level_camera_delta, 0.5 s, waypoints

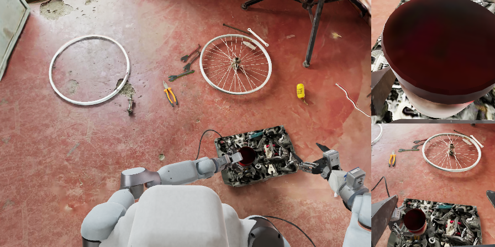R 460 907 229, -27 58 77, 93 -3 36, 101. L 335 1331 283, 79 54 30, 35 0 -94, 99. Camera 1440, 1 94 34, 100 -1 0

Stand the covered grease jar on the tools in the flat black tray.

L500507498500500500460
